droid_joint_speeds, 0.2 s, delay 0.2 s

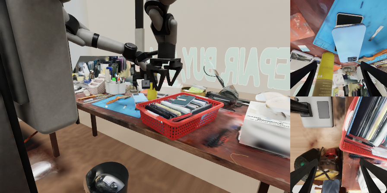R joints -54 73 -75 -142 -6 58 -57, 297 -175 224, -2 1 -100, 100 1 -2, 89. L joints -44 21 -63 -80 -63 4 -72, 540 86 123, 32 24 -92, -63 78 -2, 89. Camera -165 -428 349, 77 56 -30, 59 -81 0

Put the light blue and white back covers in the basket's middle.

[0.00, 0.00, 0.00, 0.00, 0.00, 0.00, 0.00, 0.01, 0.04, 0.02, 0.06, 0.05, 0.02, 0.01, 0.01, 0.01]
